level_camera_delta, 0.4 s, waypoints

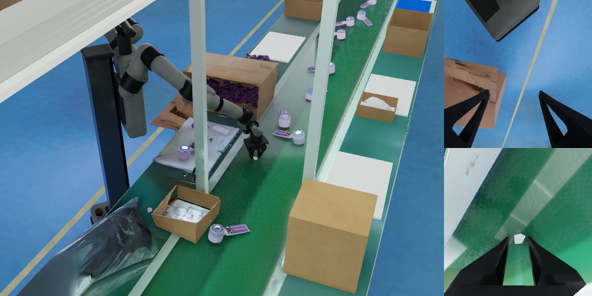R 156 1446 1946, 0 100 0, 93 0 36, 36. L -527 1441 2543, 0 100 1, -98 0 19, 89. Base. Camera 1449, 0 58 81, 100 0 0

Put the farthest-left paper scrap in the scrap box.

R501500502500500500491 L500500500500500500500 B500500500
